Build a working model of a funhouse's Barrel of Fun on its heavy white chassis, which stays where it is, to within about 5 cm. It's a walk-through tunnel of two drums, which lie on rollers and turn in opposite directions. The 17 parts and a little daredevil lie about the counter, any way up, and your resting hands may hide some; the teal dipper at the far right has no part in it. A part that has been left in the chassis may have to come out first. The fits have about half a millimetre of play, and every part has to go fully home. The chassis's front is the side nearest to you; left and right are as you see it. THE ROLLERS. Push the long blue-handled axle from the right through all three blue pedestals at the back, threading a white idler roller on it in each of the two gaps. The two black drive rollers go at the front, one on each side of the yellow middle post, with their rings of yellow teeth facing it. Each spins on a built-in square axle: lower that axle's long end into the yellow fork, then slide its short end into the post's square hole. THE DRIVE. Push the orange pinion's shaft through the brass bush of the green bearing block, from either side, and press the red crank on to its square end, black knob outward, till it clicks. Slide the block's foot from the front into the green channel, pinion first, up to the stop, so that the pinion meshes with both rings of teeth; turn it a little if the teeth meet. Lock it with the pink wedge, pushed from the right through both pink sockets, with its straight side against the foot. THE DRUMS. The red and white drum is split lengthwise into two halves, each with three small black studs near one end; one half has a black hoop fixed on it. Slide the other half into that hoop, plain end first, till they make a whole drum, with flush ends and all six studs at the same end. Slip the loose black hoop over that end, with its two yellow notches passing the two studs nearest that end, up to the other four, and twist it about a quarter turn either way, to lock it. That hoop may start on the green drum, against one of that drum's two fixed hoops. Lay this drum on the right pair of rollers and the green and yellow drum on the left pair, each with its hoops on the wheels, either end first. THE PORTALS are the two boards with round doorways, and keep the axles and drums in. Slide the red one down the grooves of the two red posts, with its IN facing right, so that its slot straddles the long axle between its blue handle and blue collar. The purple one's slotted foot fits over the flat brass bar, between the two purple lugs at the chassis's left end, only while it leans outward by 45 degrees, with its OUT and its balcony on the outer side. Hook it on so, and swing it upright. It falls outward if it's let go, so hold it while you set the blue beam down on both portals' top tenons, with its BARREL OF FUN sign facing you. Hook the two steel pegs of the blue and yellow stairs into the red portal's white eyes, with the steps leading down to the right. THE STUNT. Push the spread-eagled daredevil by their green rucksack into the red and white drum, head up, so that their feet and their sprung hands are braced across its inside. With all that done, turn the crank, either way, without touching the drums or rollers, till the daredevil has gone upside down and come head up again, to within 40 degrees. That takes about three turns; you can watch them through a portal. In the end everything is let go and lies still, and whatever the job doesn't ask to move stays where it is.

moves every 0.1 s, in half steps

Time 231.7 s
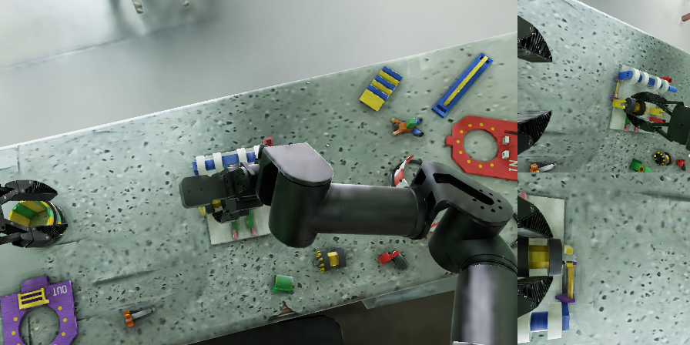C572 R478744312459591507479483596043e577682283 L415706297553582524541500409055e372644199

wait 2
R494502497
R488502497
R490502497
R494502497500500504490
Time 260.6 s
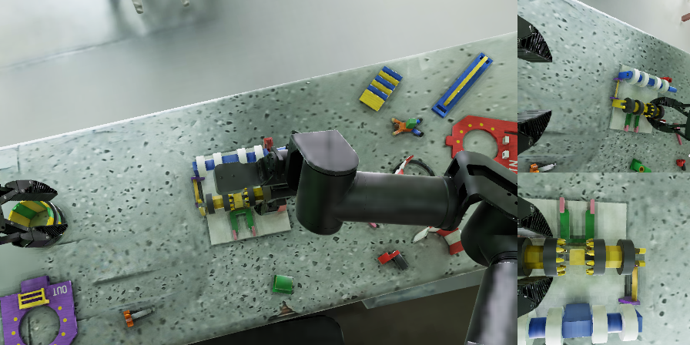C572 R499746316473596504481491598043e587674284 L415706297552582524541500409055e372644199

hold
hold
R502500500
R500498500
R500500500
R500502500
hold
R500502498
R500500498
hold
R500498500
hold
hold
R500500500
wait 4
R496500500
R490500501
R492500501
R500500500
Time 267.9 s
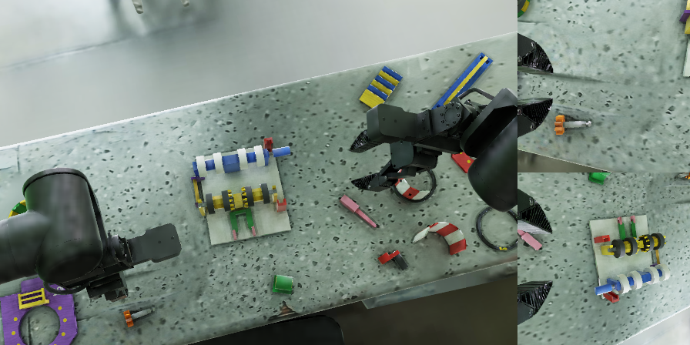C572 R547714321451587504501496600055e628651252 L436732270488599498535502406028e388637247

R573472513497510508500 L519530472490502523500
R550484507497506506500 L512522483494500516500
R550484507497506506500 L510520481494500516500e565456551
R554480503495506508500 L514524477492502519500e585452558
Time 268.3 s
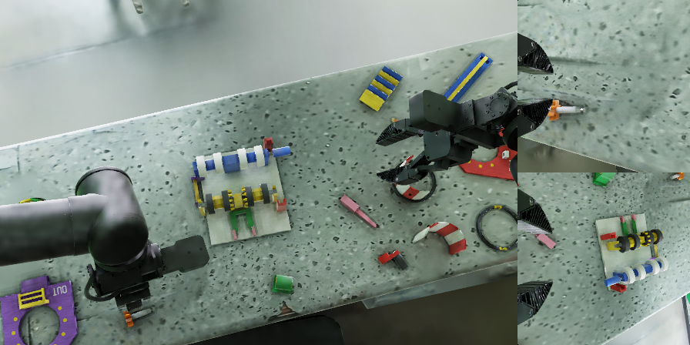C572 R557709323446584505505498600055e631645246 L440737265476597492534501406028e401631260

R561480510497510506500 L508522479492504521500
R548484507497508506500 L506520482494502518500
R530494501 L503512490497500510500
R512502499 L507512489497500510500
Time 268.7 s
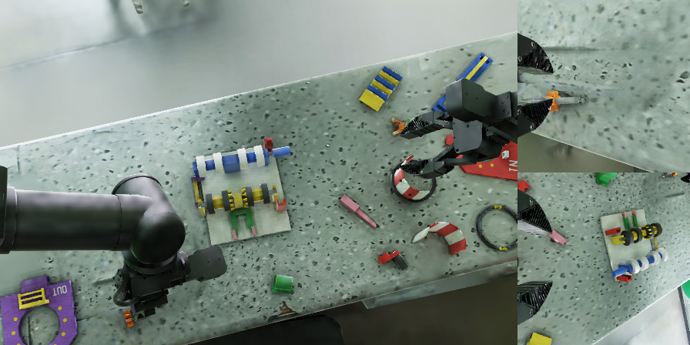C572 R565705324443582506509499600055e632642242 L442741262466593489533501406028e414629268

R502504496 L511514487497500512500e558494526
R500502496 L509516487495502512500e556498524
R500502496 L505512490497502510500
R502502498 L507510491497500508500
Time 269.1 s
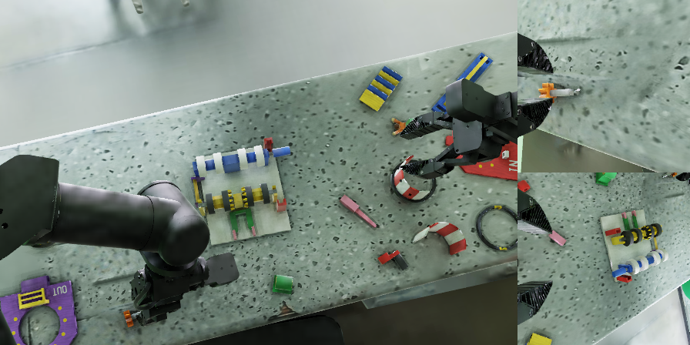C572 R565706324443582506509499600055e632642242 L444743259459590487532501405028e424629272

R502502498 L505510490497500508500
L505510492497500508500
L505510490497500506500e515528510
L505508494500500504500e501530506
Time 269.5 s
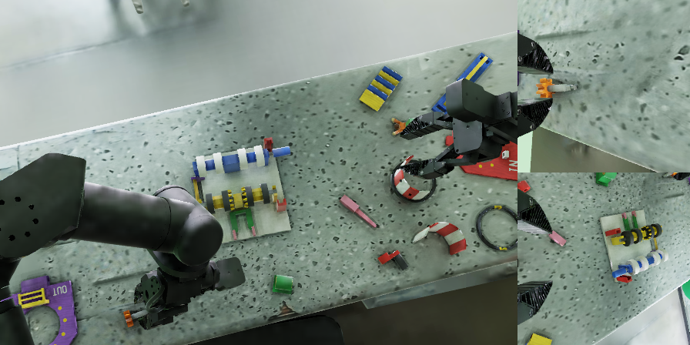C572 R565706324443582506509499600055e632642242 L445745258455588486532501405028e429631274

L505504494
hold
hold
hold
L498510500
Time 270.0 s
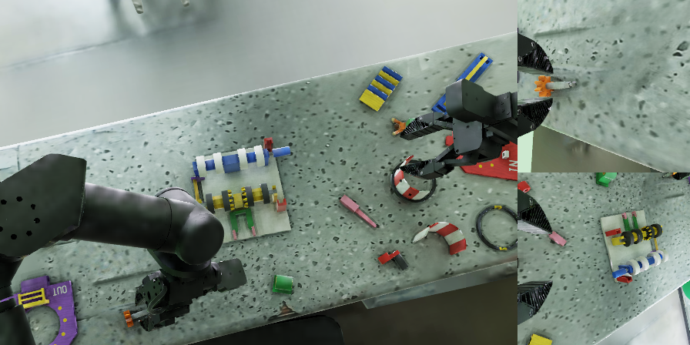C572 R565706324443582506509499600055e632642242 L445745257455588485532501405028e428633274

L496520500500496496500
L492526497
L492524495
L492520495e484530496
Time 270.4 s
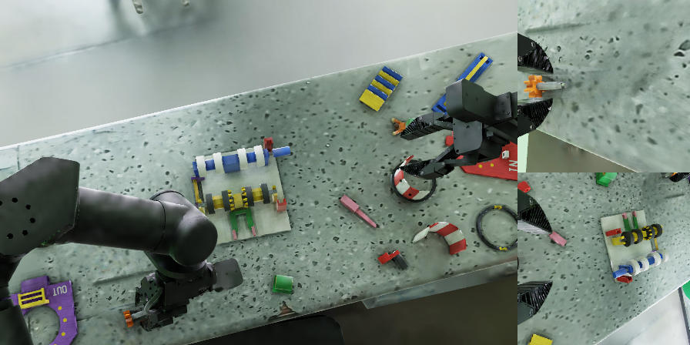C572 R565706324443582506509499600055e632642242 L444750257456589485533501406028e426637274

L492516495e482530496
L497514494
L496514496
L494514499
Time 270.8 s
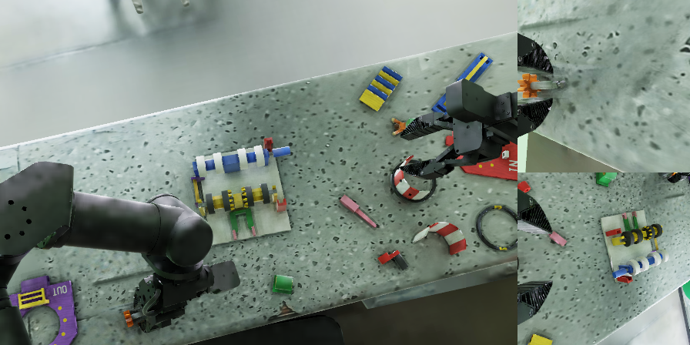C572 R565706324443582506509499600055e632642242 L443753257457589485534500406028e423641273

L492512497
L494508497
L496504498
hold
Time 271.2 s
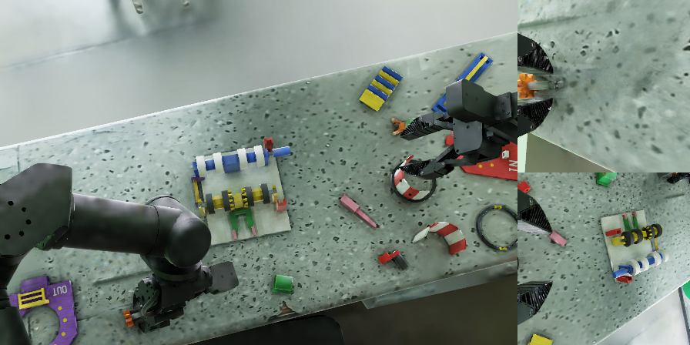C572 R565706324443582506509499600055e632642242 L442754256457589485534500406028e423642273

hold
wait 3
L500500500500500500472
L500500500500500500472
L500500500500500500482
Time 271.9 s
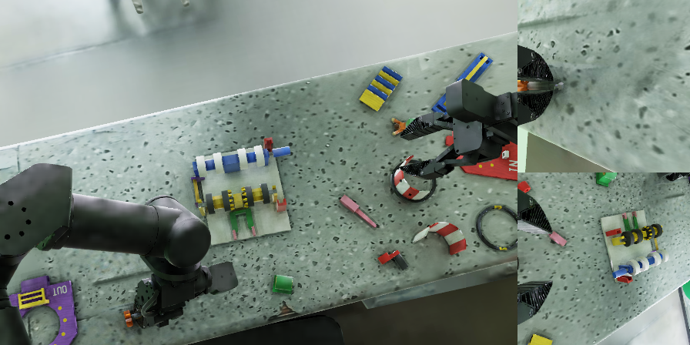C572 R565706324443582506509499600055e632642242 L442754256457589485534500406010e423642273

L500500500500500500491
L500500500500500500491
L500500500500500500491
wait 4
L500474500
L500450500
L502438504
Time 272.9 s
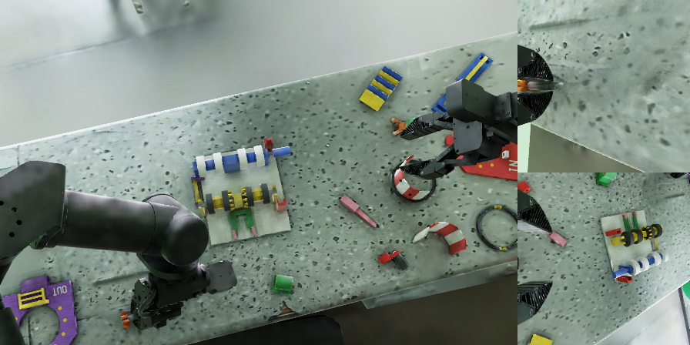C572 R565706324443582506509499600055e632642242 L442748256456589484534500406010e422638272

L502438504
L502462504
L502486504
hold
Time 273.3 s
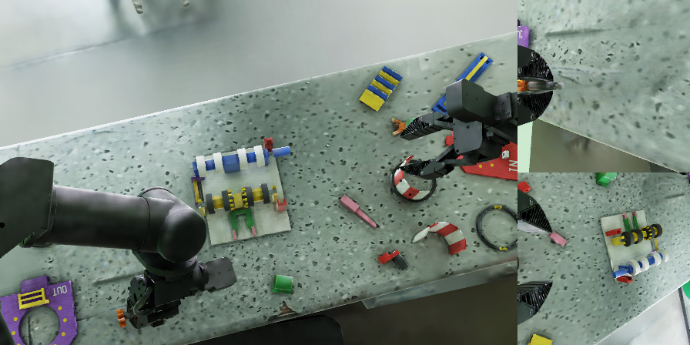C572 R565706324443582506509499600055e632642241 L442742256456589484534500406010e421632271

hold
R484514478501500508489 L510498503503500490490
R468530457500500516489 L520500506506500478490
R465540444498500516491 L524502504506500475490
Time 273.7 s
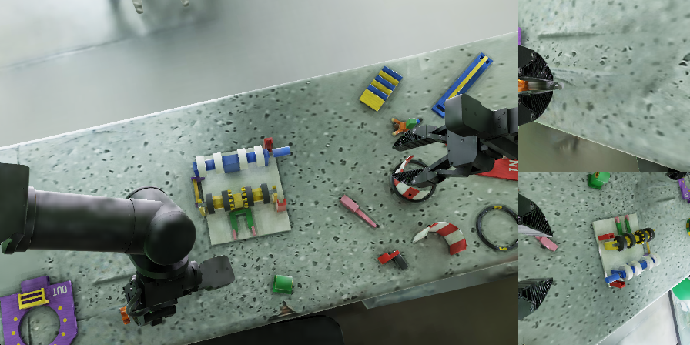C572 R561709319437578507510499599047e633639238 L444742258465593488534500406010e415633268

R465538444500500516500 L524500502506502476490
R463538442500498518500 L524500502506502476490e451504471
R463538442500500518500 L524500502506502475490e449502467
R463538442500500518500 L524500504506502475490
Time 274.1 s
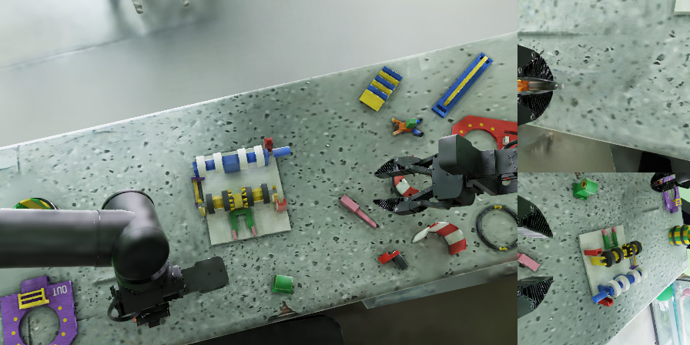C572 R554716309428568509510498599045e634636233 L448742259482598493532499405010e403635262

R463538442498500518500 L524500504506500475490
R463538444498500516500 L524500502506500476490
R463536444500500516500 L524500502506502476490
R461536442500500518500 L524500504506502475490
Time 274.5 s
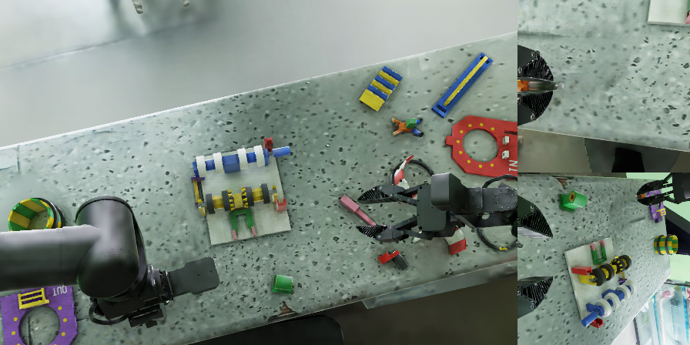C572 R546723298420559510511498599045e634637232 L453742260499600498531498405010e393639253

R463538442498500518500 L524500502506500476490e457510450
R459536444498500520500 L524498502506500476490e461508450
R461536446500500520500 L522500502506502476491
R461538444500500518500 L522500502506500475490
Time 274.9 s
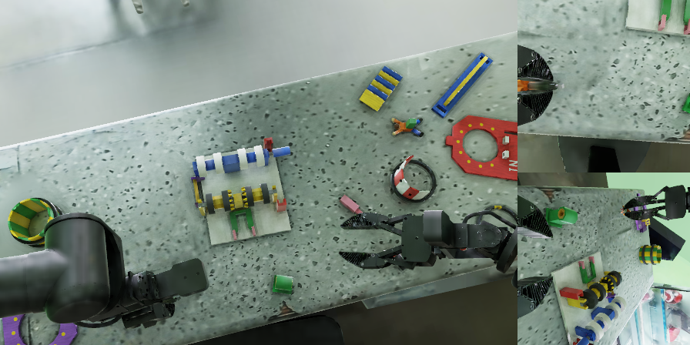C572 R538730288413547511511499599045e634643234 L458742262516599503530498405010e384642242

R463538444498500518500 L522500502506500475491
R461536444498500518500 L522500502506500476491
R463536446500500518500 L522500498506502476491
R461536446500500520500 L520502498506502476490
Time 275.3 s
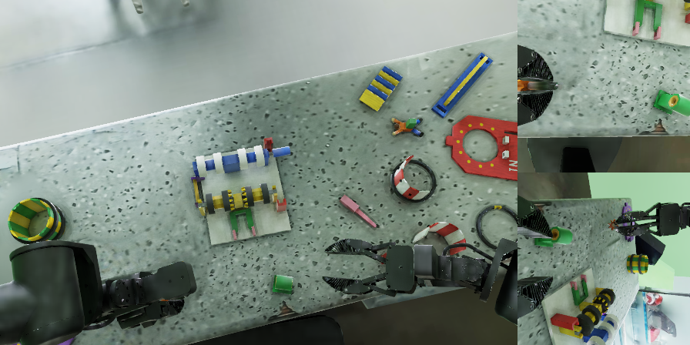C572 R531737277407535511511499599045e632652238 L462742263534594508529498404010e377645229

R461538446500500518500 L520502498504500476491
R461536444498500518500 L520502498504500476491
R479520468499500510500 L524502500507500473491
R493508487 L528504499507500467490
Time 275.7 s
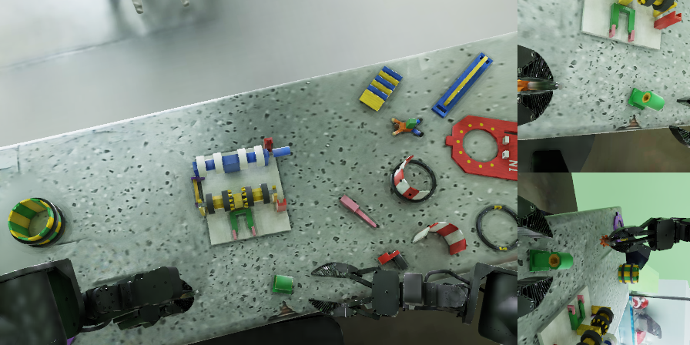C572 R525742268404527511511500599045e630662240 L468741265552584514527499404010e374649216

L528506501505500464491
L526508501505500464491
L526506503507500465491
L524508502507500467491
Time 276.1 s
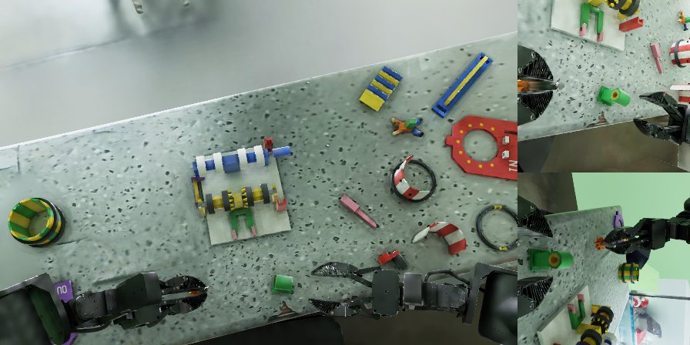C572 R525742269404527511512500599045e630662240 L475740267573566518526499403010e373653208

L524510502507500467491
L526510503507502467491
L524510500507502469491
L518510500505502474491
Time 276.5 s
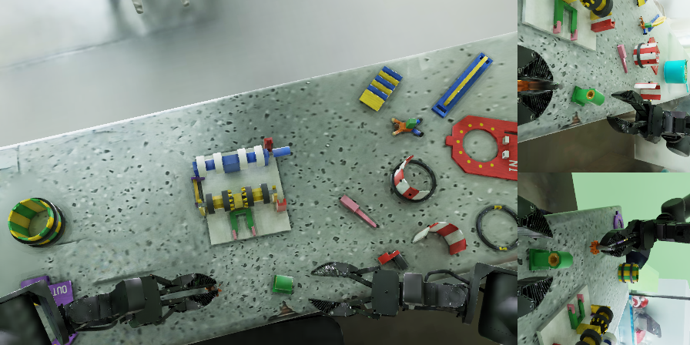C572 R525742269404527511512500599045e630662240 L480740268587545521524499403010e374657212

L514510499504502480491
L508508501503500490491e505522509
L508508499501500490491e506522505
L512500503504500484491
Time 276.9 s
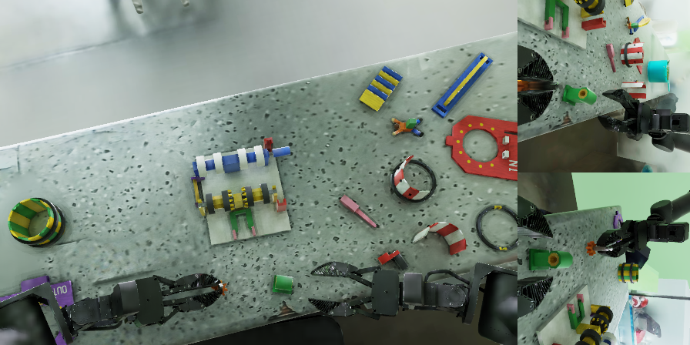C572 R525742269404527511512500599045e630662240 L482741268591535522524499403010e376662216

L514502501504502484491
L514504503504500484491
L510504503503500488491
L502506498
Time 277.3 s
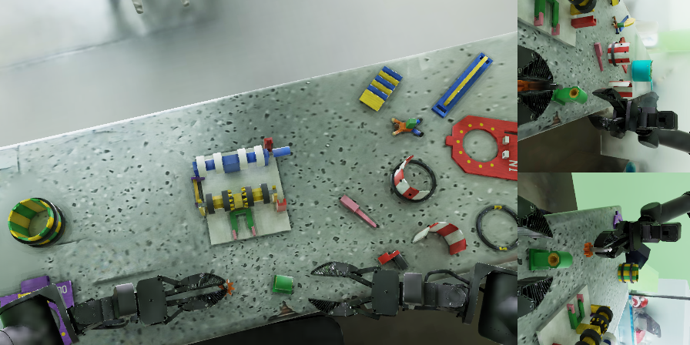C572 R525742269404527511512500599045e630662240 L485741269594526522523499403010e378667219

hold
hold
hold
L502508500
L502518500
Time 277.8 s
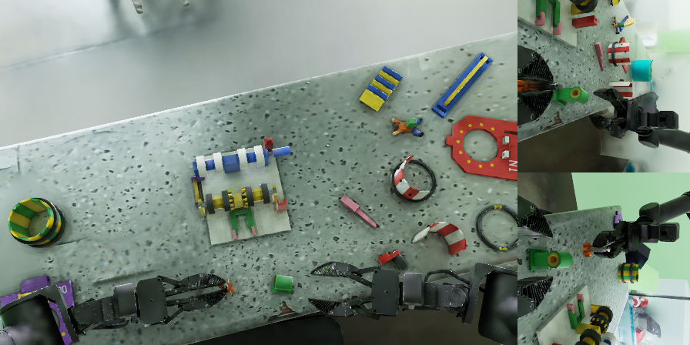C572 R525742269404527511512500599045e630662240 L485742269594526522523499403010e379668220

L500520500
L500516500
L500514500
L500514500
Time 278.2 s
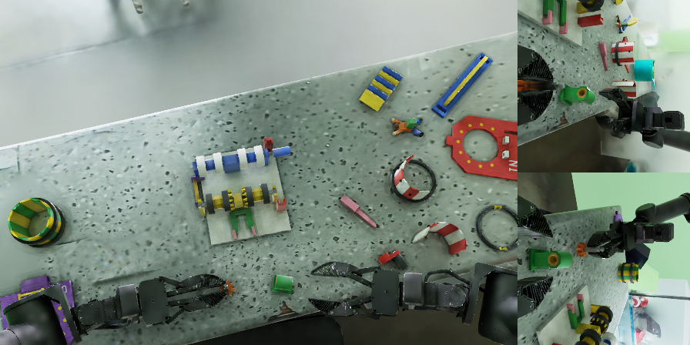C572 R525742269404527511512500599045e630662240 L485745269594526522523499403010e380670221

L500516500
L502512500
L500506500
hold
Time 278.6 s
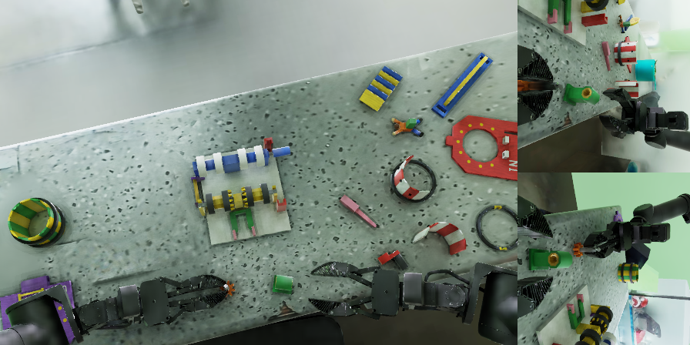C572 R525742269404527511512500599045e630662240 L485747269594526522523499403010e381671222

hold
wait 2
L502504500
L502508500
L500510500
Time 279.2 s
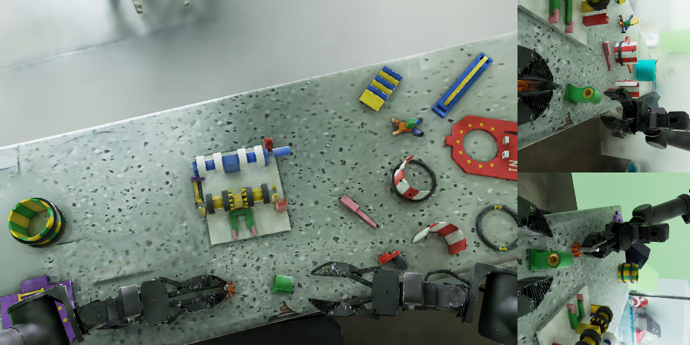C572 R525742269404527511512500599045e630662240 L485748269594526522523499403010e381672223

L500512500
L500508500
L500506500
L498506500
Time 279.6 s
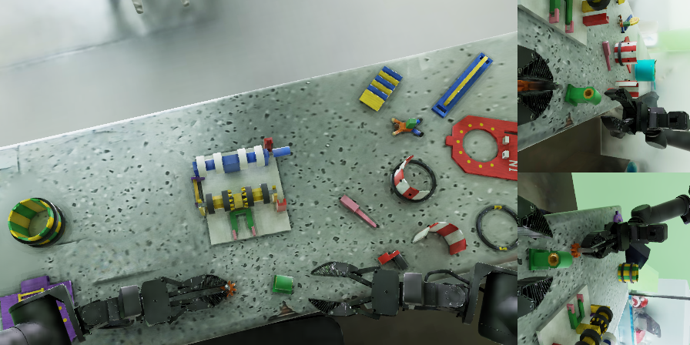C572 R525742269404527511512500599045e630662240 L485749269594525522523500403010e381673223

L498506500
L498506500
L498506500
L500500500
hold
L498498500
hold
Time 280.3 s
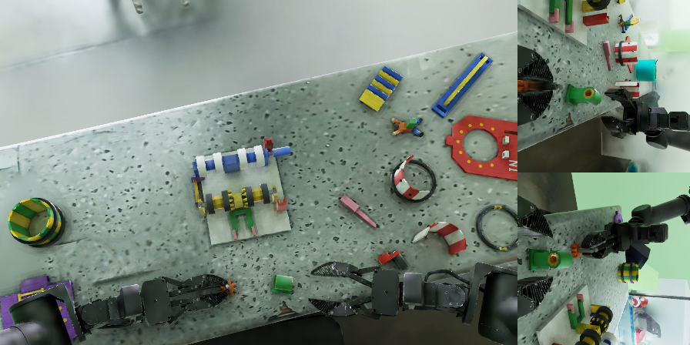C572 R525742269404527511512500599045e630662240 L485749269594526522523499403010e381673223

hold
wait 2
L500500498500500498518
L500500498500500498518
L500502500500500500515
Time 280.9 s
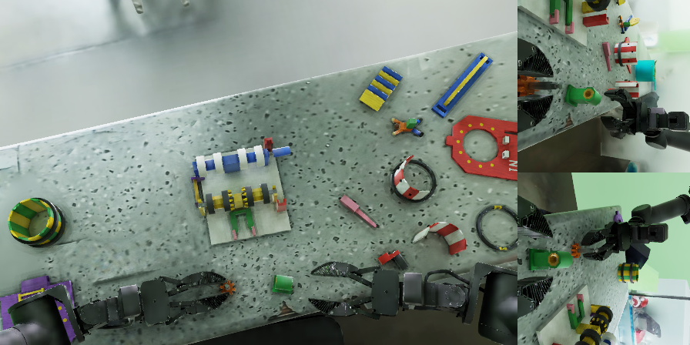C572 R525742269404527511512500599045e630662240 L485749269594525522523500403023e381673223

L502500500500500500506
hold
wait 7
R478508504500502502500
R459512508
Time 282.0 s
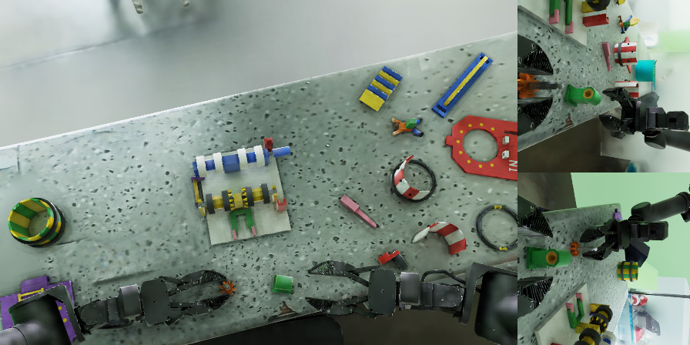C572 R522743269404526512513500599045e629664241 L485749269594525522523499403026e381673223

R455512506500502500500
R465508507
R472506501500502502500
R482504502
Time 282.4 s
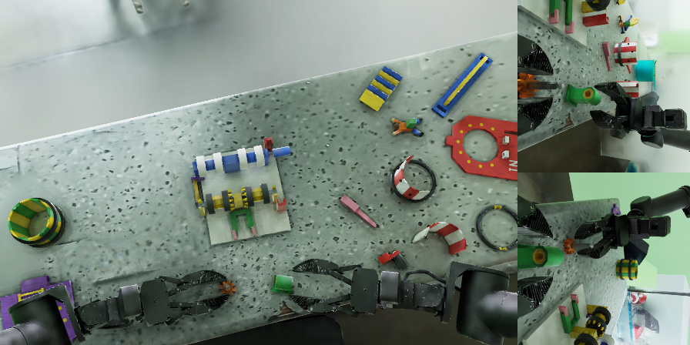C572 R516744271404525514514500599045e627668243 L485749269594525522523499403026e381673223

R486506501
R488508501
R486506501
R486506503
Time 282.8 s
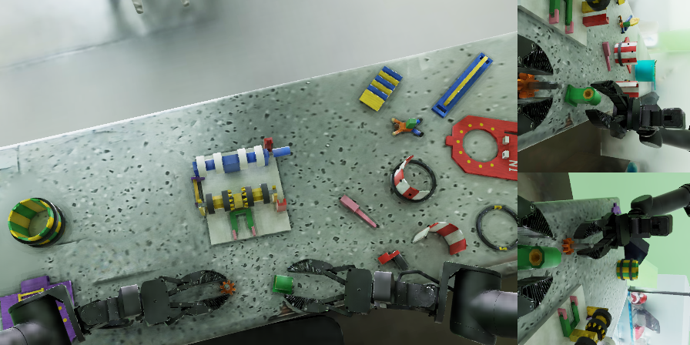C572 R513745271404526514514500599045e626670243 L485749269594525522523499403026e381673223

R484506502
R486504503
R492502501
hold
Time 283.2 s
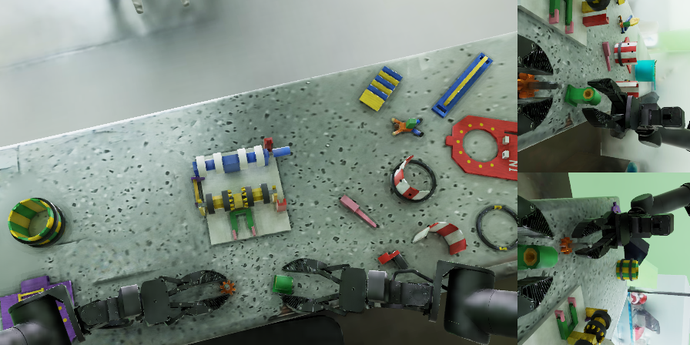C572 R511746271404525514514500599045e626671244 L485749269594525522523499403026e381673223

hold
hold
R500502500498500500460
R500502500500500500460
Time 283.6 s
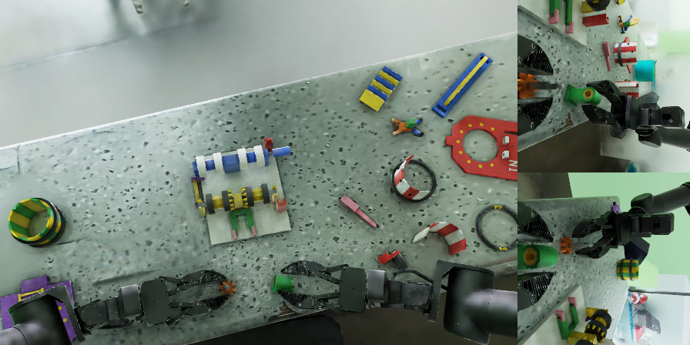C572 R511746271404526514514500599030e626671244 L485749269594525522523499403026e381673223

R500500498500500500467
R500500498500500500476
R500502498500500500476
R502502500500500500476
R500500500
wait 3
R502476498
R502452498
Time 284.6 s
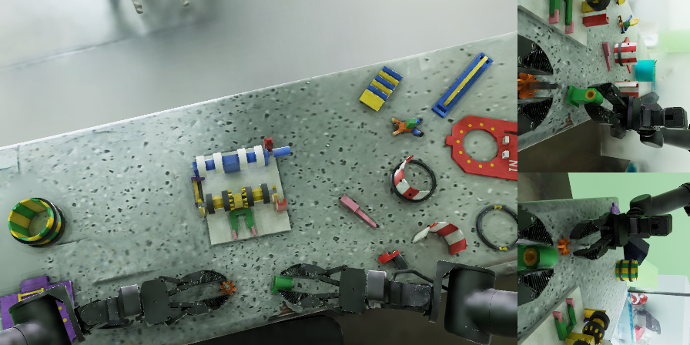C572 R511743271404526514514500599026e627669243 L485749269594525522523499403026e381673223

R502436502
R500434502
R500460502
R500486500
